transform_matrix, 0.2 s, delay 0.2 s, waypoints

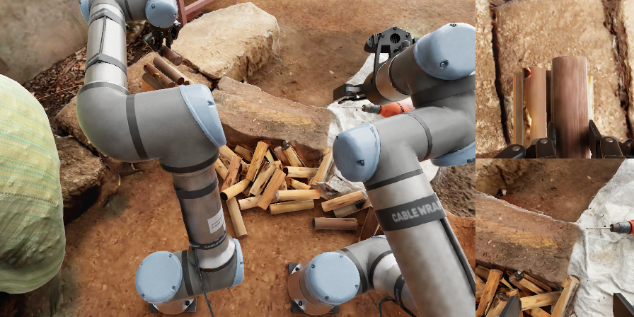R 377 -273 440, 50 -1 -87, 0 -100 1, 88. L 721 277 308, 12 15 -98, 72 -70 -2, 33. Camera -96 20 964, 50 0 -86, 0 -100 0
right matrix: 0.869 -0.001 0.495 0.377 0.003 -1.000 -0.008 -0.273 0.495 0.008 -0.869 0.440; gripper: 0.088
left matrix: 0.686 0.718 0.117 0.721 0.704 -0.695 0.146 0.277 0.186 -0.018 -0.982 0.308; gripper: 0.033

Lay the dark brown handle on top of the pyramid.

left matrix: 0.676 0.728 0.117 0.714 0.713 -0.685 0.149 0.282 0.189 -0.017 -0.982 0.310; gripper: 0.000
